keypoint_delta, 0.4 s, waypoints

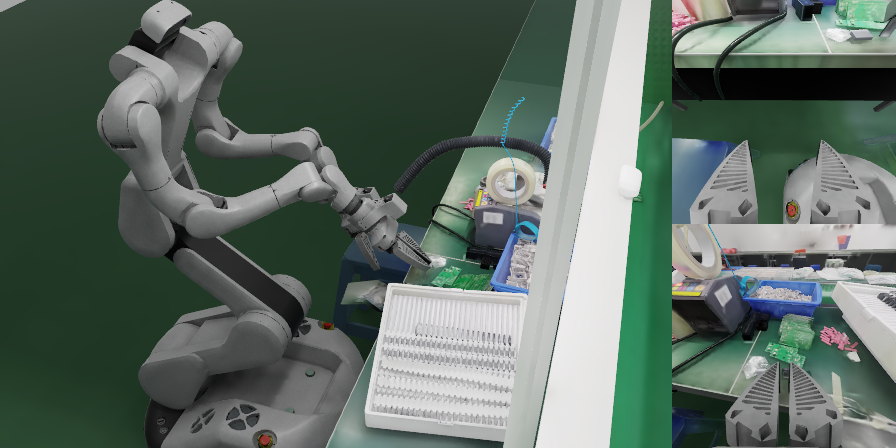R 232 1232 1619, 76 64 -14, -19 1 -98, 16. L 135 1359 1831, 55 82 -19, -33 0 -94, 119. Base. Camera 1270, 0 56 83, 100 0 0

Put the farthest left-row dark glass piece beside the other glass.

R500500499502501515496501484 L500500500501500504498500496
